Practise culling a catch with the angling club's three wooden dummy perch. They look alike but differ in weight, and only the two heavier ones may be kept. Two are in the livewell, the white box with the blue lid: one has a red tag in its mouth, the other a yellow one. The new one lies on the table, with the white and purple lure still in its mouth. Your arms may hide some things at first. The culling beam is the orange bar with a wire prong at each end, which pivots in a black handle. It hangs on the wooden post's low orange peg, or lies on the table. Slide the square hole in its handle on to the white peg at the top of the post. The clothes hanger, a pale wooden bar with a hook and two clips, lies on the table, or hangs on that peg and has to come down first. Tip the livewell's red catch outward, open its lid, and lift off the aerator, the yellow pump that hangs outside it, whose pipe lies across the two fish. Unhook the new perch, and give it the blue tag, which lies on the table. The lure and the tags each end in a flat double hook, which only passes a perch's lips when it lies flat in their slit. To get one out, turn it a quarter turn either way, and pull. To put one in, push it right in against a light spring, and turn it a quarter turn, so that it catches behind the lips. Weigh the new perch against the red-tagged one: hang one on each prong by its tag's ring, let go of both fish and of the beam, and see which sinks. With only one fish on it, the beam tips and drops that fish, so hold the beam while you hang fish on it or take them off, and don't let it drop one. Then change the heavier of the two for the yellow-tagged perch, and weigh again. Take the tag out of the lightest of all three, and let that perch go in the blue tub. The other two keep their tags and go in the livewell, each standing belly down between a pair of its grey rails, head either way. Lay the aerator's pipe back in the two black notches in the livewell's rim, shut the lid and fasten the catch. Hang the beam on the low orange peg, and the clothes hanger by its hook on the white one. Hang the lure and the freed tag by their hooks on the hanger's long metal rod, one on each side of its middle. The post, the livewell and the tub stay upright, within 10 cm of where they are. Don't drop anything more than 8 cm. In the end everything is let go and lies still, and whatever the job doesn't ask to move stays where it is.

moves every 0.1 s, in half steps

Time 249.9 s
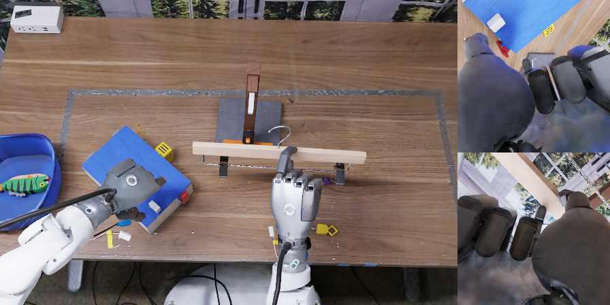C566 R532731349536529589484595475023e581749226 L454757336492597521543484589064e395713221

R468482495517502498490e449508503 L454476494503486490500
R466480497518502497490e444506499 L454476494503486490514
R463478492525506499490 L444470491504484486514
R455482492526504497490 L434468490504480486507
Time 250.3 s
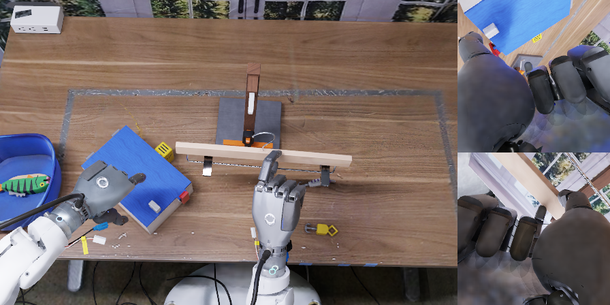C566 R523729346538517591484598489023e570750227 L444752334497597523532479593077e398714212

R466484497518502497490 L452478495502486492500
R483486516511502497490e456498502 L462482496502490494500
R493488527509502498490e454496500 L464482494502490492500
R505494528506504500490 L464484494502488492500
